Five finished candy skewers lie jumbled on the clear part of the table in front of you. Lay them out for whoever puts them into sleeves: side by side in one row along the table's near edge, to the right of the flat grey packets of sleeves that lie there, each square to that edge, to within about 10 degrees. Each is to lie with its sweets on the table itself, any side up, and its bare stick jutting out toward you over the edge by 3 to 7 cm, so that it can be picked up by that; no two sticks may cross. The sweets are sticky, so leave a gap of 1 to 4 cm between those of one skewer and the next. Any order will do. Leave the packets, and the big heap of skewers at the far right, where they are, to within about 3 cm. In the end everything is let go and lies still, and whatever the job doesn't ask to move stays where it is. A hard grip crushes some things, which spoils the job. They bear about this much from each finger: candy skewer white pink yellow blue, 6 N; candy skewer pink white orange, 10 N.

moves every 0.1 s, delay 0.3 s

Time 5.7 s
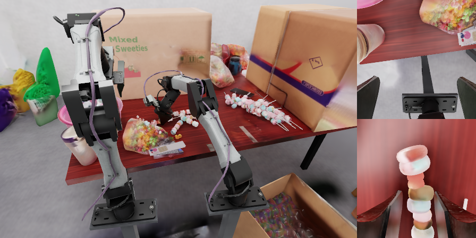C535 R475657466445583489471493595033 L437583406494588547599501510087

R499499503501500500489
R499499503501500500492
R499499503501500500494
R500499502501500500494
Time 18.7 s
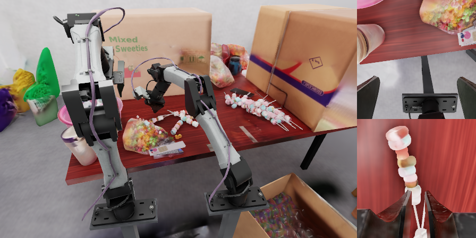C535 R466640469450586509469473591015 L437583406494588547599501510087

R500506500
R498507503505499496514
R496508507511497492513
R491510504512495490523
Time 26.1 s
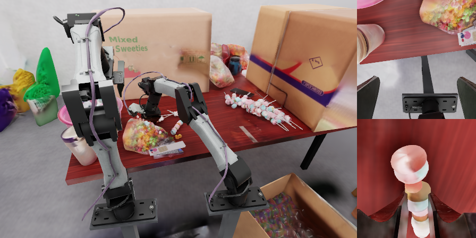C535 R464657466468594508457478588021 L437583406494588547599501510087

R498502504
R498502504
R498502504
R498502504
R498502504
R498500504
R498499504
R497495505502500502500
R496491506503500503500
R496487506504500503500
R496483506504500504500
R496482506504500504500
R496480507505500504500
R496481507505500504500
R496481506505500504500
R496481506505500504500
R496481507504500504500
R496481507504500504500
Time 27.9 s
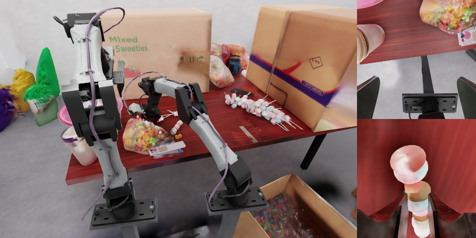C535 R464657466468594508458478588021 L437583406494588547599501510087

R496481507504500504500
R495481507504500504500
R496481506504500504500
R496481506504500503500
R496482506504500503500
R496482506504500503500
R496482506504500503500
R496483505504500503500
R497485505503500503500
R497488504503500502500
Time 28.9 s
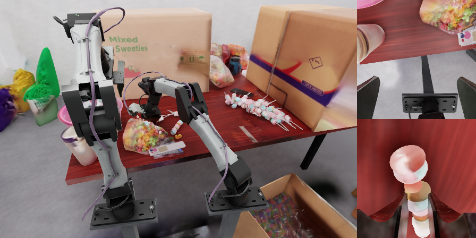C535 R464657466468594509458477588021 L437583406494588547599501510087

R499494503
hold
R501503500
R501503500
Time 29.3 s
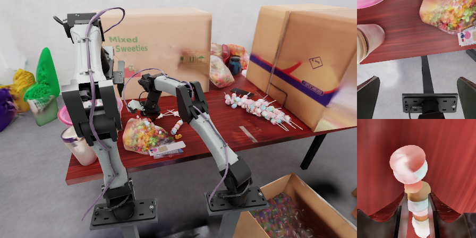C535 R463653468465593512458474587021 L437583406494588547599501510087

R501503499
R501503499
R501503499
R502503499
R502503499
R501503499
R502489501501502501500
R502474503504504503500
R514455503505511505500
R526441503506518507500
R548453500502528505500
R568474501497537502500
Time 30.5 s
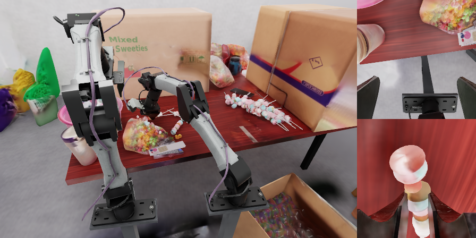C535 R462649468464592514460472587021 L437583406494588547599501510087

R586501500492544499500
R594518498488547497500
R595523494489549497500
R593517493491549497500
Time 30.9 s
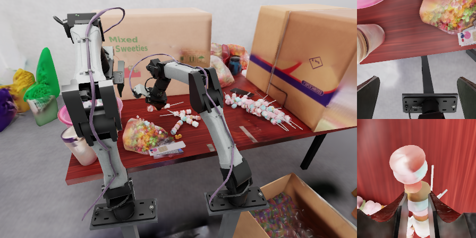C535 R476633465462590523484469594021 L437583406494588547599501510087

R591511493494549498500
R591507494497548499500
R593508492498548499500
R593510491498548499500
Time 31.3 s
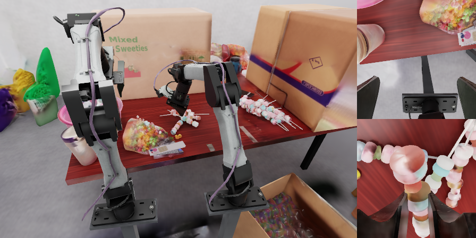C535 R507639461477594524529483594021 L437583406494588547599501510087

R592511491500548499500
R592512490500548499500
R589515488500545499500
R587517487500543500500
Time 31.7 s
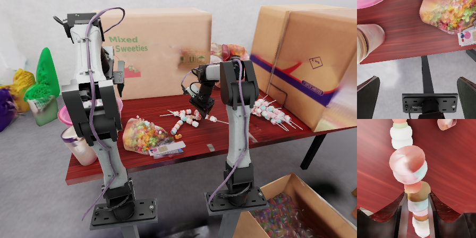C535 R536641457489595528570487571021 L437583406494588547599501510087

R572522486498536500500
R558525485497529499500
R536528488494518499500
R521535488491511499500
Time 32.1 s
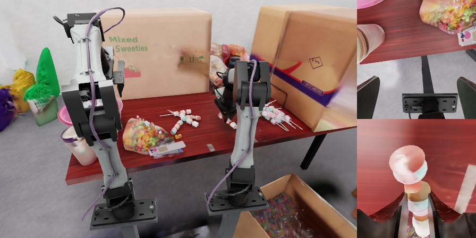C535 R565645452501595530594489532021 L437583406494588547599501510087

R511536490490506499500
R508538489489504499500
R508532489490503499500
R508526489491503499500
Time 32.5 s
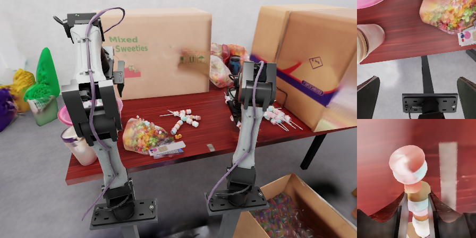C535 R575648450505595529598491515021 L437583406494588547599501510087

R508523490492503498500
R508522490492503498500
R508522490492503498500
R508522490492503498500
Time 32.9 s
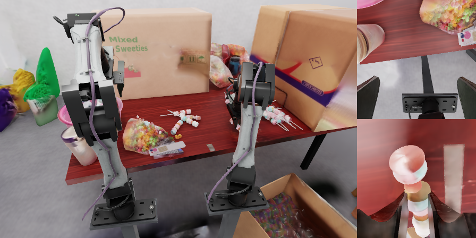C535 R575651449504596526599492514020 L437583406494588547599501510087

R507518491494502499500
R505510494496502499500
R502504497
R500501499
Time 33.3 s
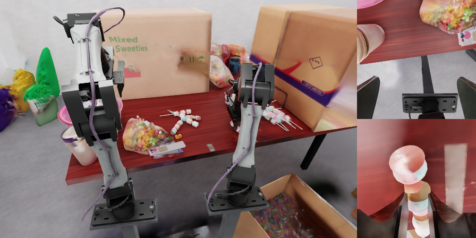C535 R576655448505597522599492513020 L437583406494588547599501510087

hold
hold
hold
R499500500500499500519
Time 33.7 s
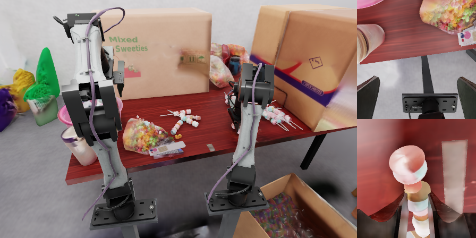C535 R577657447507598520599491512020 L437583406494588547599501510087

R499500500500499500519
R499500500500499500513
hold
hold
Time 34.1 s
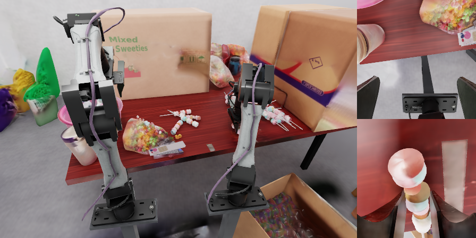C535 R577657447507598520599491512032 L437583406494588547599501510087

hold
R493495501500498500500
R487489503501496500500
R471474510503491500500
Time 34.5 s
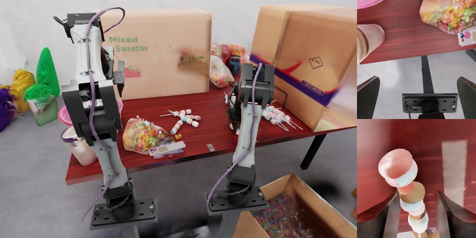C535 R577657447507598520599491512039 L437583406494588547599501510087

R456460517506485500500
R437456524505479500500
R426454528505476501500
R419463528502473503500
R418477523497472504500
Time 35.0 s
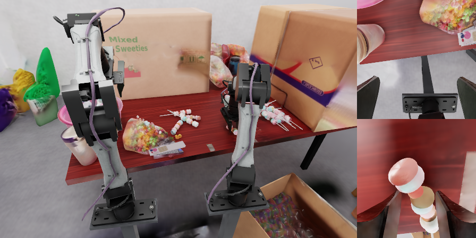C535 R568655449505598521597491521039 L437583406494588547599501510087

R419493518493471504500
R419502513491471504500
R427500510492474504496
R435494511495477505500
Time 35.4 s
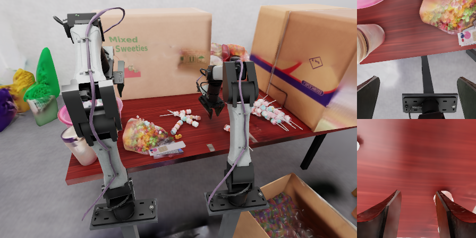C535 R542644462498596527588488546039 L437583406494588547599501510087

R454492508497483505500
R468492505498488504500
R483495498497493503500
R490496496497495503500
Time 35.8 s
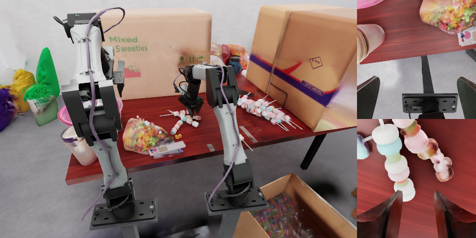C535 R519646470490597523574492567036 L437583406494588547599501510087

R492496494497496503500
R492496495498496503500
R492496496498496503500
R492496496498496503500
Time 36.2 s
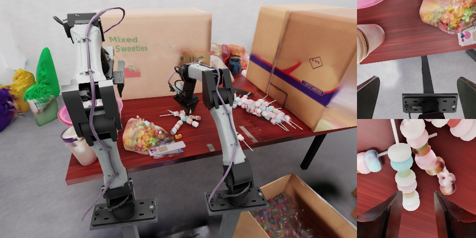C535 R515646472489597522571492570036 L437583406494588547599501510087

R493496497498496503500
R494497498499497502500
R497499498
R499501498
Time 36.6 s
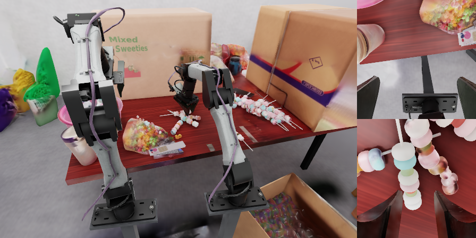C535 R514645471487597521570494571036 L437583406494588547599501510087

hold
hold
hold
R503503499500498499504
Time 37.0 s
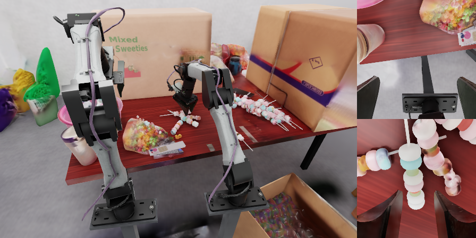C535 R513644471485597519568496573036 L437583406494588547599501510087

R505505497500496499500
R506512495498497498500
R506518493496498498500
R506523494495499498500
R506530494494500498500
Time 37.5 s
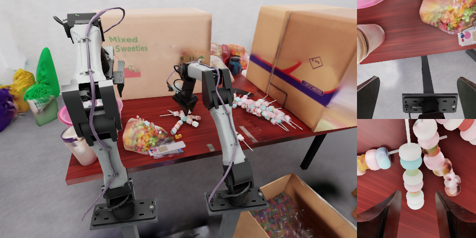C535 R513645470485597518566496575039 L437583406494588547599501510087

R506534493493501498500
R505532494493501498500
R504523497496501498500
R503516499
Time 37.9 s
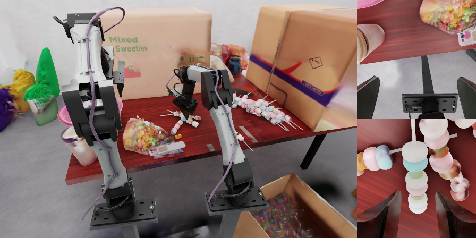C535 R514651468487598513565499576039 L437583406494588547599501510087

R503508502
R503506502
R503506501
R503506501
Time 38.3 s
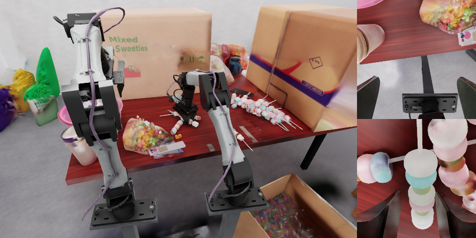C535 R514657466489599507565502576039 L437583406494588547599501510087

R503505502
R503504502
R503503502
R502502502
R502500502
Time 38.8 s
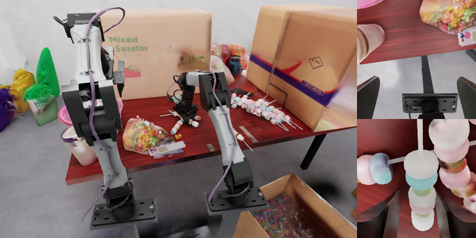C535 R514658466489599507565502576039 L437583406494588547599501510087

hold
R501499502
R501497502
R501497502501500500495
R501497502501500500495
R501497502501500500495
R501497501500500500495
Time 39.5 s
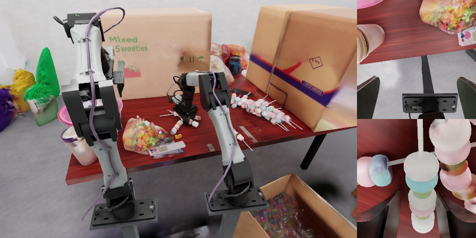C535 R514659466489599507565502576038 L437583406494588547599501510087

R501497500500500500495
R501497500500500500495
R501497501500500500495
R501497501500500500495
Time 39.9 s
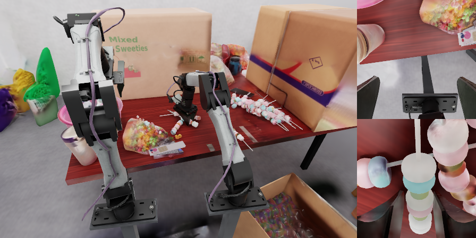C535 R514659467489599508565501576031 L437583406494588547599501510087

R501497501501500500495
R501497501501500500495
R501498501501500500495
R501498501
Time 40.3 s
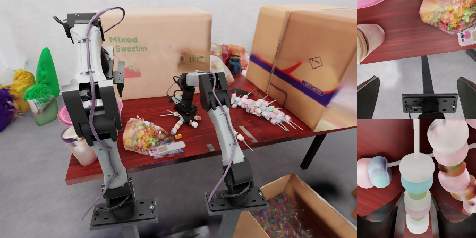C535 R514659467489599508565501576025 L437583406494588547599501510087

R501498501
R501498501
R501498501
R500494502
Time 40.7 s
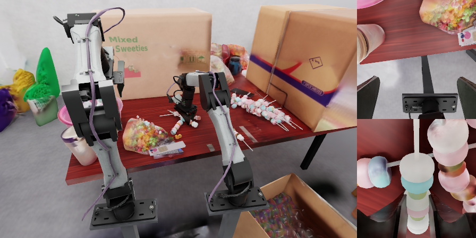C535 R514659467489599508565501576021 L437583406494588547599501510087

R500491503502500501500
R501482505505500502500
R502474506508500502500
R509473500508500503500
R515472495508500503500
R518476493507500502500
R518480492506500502500
R510478496507499502500
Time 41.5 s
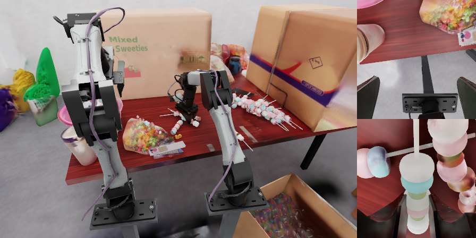C535 R517656465488599510565500576021 L437583406494588547599501510087

R504473499508499503500
R498471505509499503500
R497472506508500503500
R497480505506500503500
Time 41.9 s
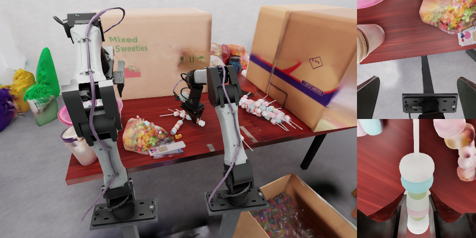C535 R523652461488599512566499575021 L437583406494588547599501510087

R497486504504500502500
R497488503504500502500
R497488503504500502500
R497489503504500502500
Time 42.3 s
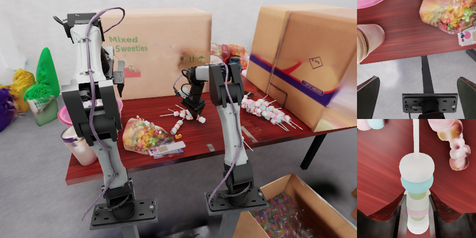C535 R523647462487598517565496576021 L437583406494588547599501510087

R497489503504500502500
R498490503503500502500
R498493502
R498498501
hold
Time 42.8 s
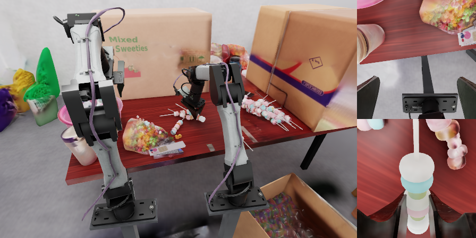C535 R523645463486597519565495576021 L437583406494588547599501510087

hold
hold
hold
hold
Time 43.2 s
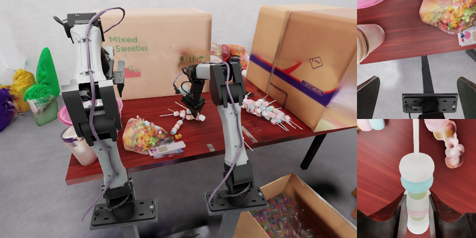C535 R522644463485597520565494576021 L437583406494588547599501510087

hold
R503499500501493498500
R507498500502486497500
R515498497502472494500
R523499493502462492500
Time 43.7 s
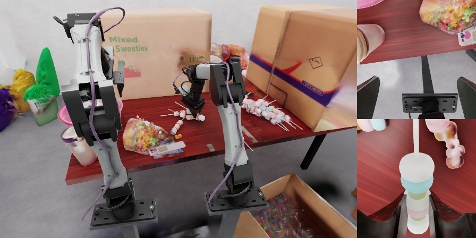C535 R522644463485597520565495576021 L437583406494588547599501510087

R531505487500452490500
R535511483498446489500
R533519480494451491500
R529526478491457492500
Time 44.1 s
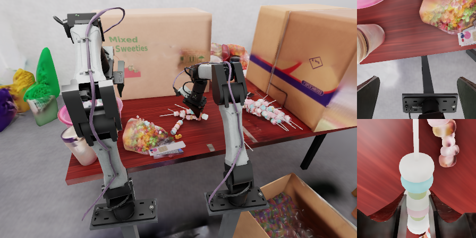C535 R526644463485597519545490589021 L437583406494588547599501510087

R520529477489470495500
R513532475487481496500
R506531477486489497500
R503532478486495498500
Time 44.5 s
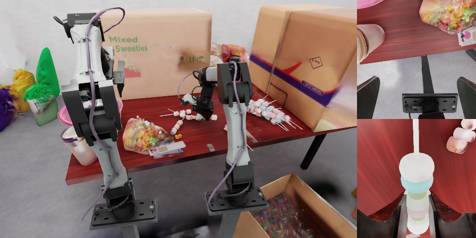C535 R536648461486598512504488599021 L437583406494588547599501510087

R502531478486497498500
R502528479486498498500
R502524479488498498500
R502522480488499499500
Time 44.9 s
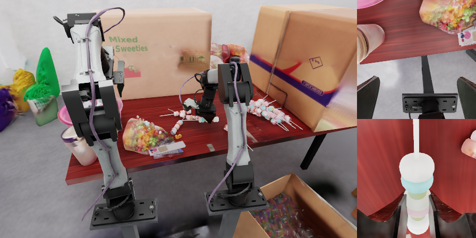C535 R538651460487599508493491599021 L437583406494588547599501510087

R502521480488499499500
R502521480488499498500
R503518482490499498500
R502511486493499499500
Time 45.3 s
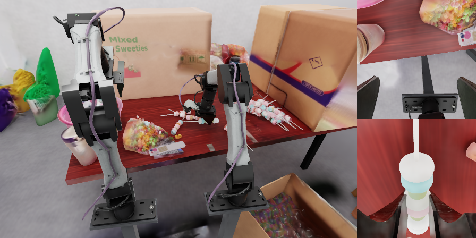C535 R538653460487599507492492599021 L437583406494588547599501510087

R501504492496499499500
R501501496
hold
hold
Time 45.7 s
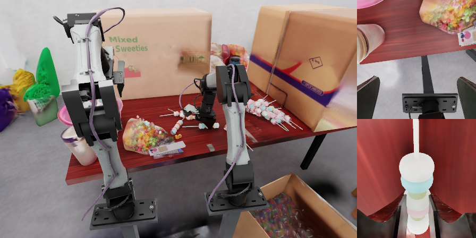C535 R538658456488599498491501600021 L437583406494588547599501510087

hold
hold
R500500501501500500522
R500500501501500500522
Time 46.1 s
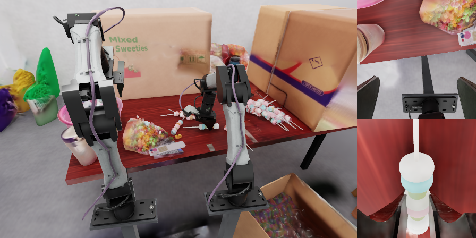C535 R539658455488599497491502600021 L437583406494588547599501510087

R500500501501500500515
hold
hold
hold
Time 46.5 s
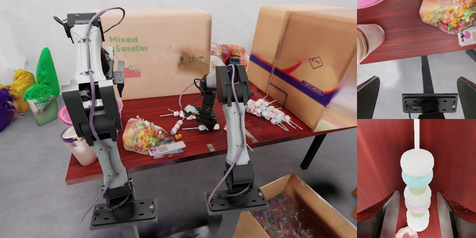C535 R539658455488599496491502600042 L437583406494588547599501510087

R500493502502508499500
R501486502502516498500
R501471504505532498500
R501456507508545497500
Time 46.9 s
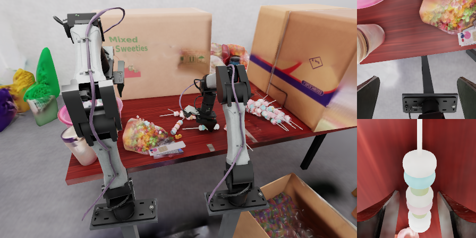C535 R539658454488599496491503600043 L437583406494588547599501510087

R501451510508559496500
R501447514509569496500
R501456512508574496500
R501467507505577496500
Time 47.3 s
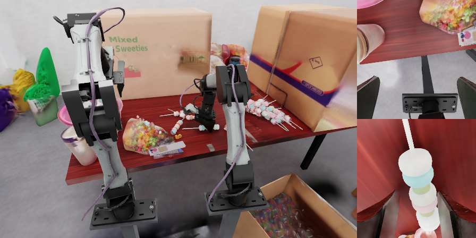C535 R539657453489599497518505598043 L437583406494588547599501510087

R502476504504578497500
R502482505504578498500
R503487506505579499500
R505489508506580499500
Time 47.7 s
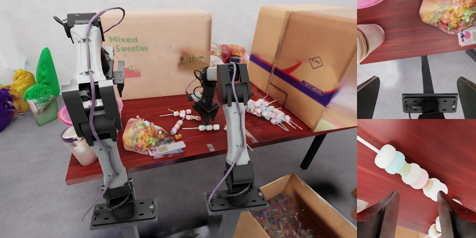C535 R540648456494600507575500566043 L437583406494588547599501510087

R507489511508580499500
R507487514511580500500
R508486514513579500500
R509484514515579500500
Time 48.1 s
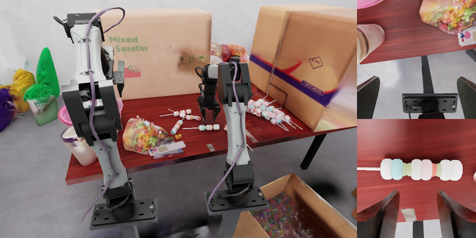C535 R539646454501600509600499501043 L437583406494588547599501510087

R510483512517577500500
R510479514520575500500
R510478515521565499500
R510480516520556498500
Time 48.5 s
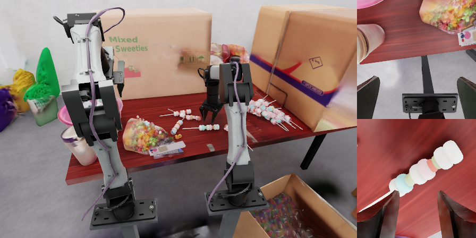C535 R539647453509599508575498434043 L437583406494588547599501510087

R509484514516539497500
R507487512513526497500
R506485513511515497500
R505482513511510497500
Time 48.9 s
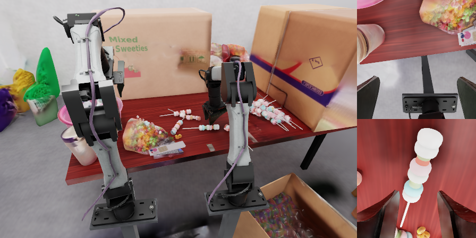C535 R540647452515599508527504404043 L437583406494588547599501510087

R505480514511507497500
R505480513511505497500
R505480513510504496500
R504480512510503496500
